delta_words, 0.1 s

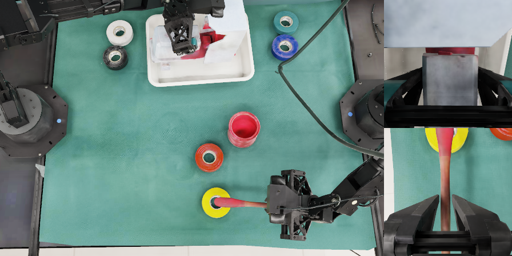R 177 917 73, -52 85 6, 8 -2 100, 13. L -17 892 502, 25 97 2, 14 -2 -99, 65. Camera 996, -1 96 28, 100 1 0

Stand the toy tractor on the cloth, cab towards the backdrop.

R close 13 L left 5 up 31 near 36 tipaway 2 ccw 9 tipright 2 close 42
